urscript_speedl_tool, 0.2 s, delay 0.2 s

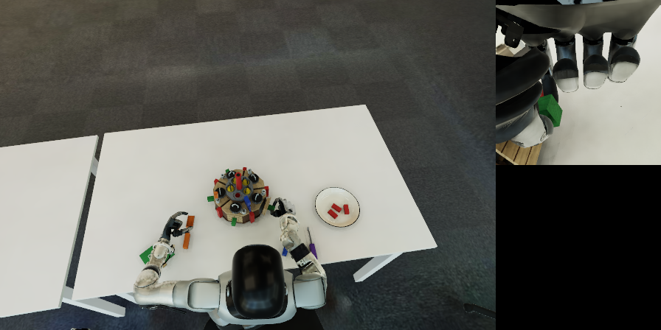R 79 1075 502, -57 79 21, -36 -1 -93, 15, tips -10 -83 133, -12 -111 132, 2 -82 86, 16 -84 82, 28 -86 76. L -251 1024 427, 91 8 41, -41 4 91, 52, tips 13 65 139, 10 131 135, 17 82 84, 30 83 78, 44 87 71. Camera 1121, -2 83 56, 100 2 0

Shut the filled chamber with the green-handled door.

speedl(in_tool([0.007, -0.013, 0.014, 0.00, 0.00, 0.00]), a=5) # right
rq_move(255) # right
set_thumb([0.000, 0.000, 0.000]) # right
set_index([0.000, 0.000, 0.000]) # right
set_middle([0.000, 0.000, 0.000]) # right
set_ring([0.000, 0.000, 0.000]) # right
set_little([0.000, 0.000, 0.000]) # right
speedl(in_tool([0.000, 0.000, 0.000, 0.00, 0.00, 0.00]), a=5) # left
rq_move(77) # left
set_thumb([0.000, 0.000, 0.000]) # left
set_index([0.000, 0.000, 0.000]) # left
set_middle([0.000, 0.000, 0.000]) # left
set_ring([0.000, 0.000, 0.000]) # left
set_little([0.000, 0.000, 0.000]) # left
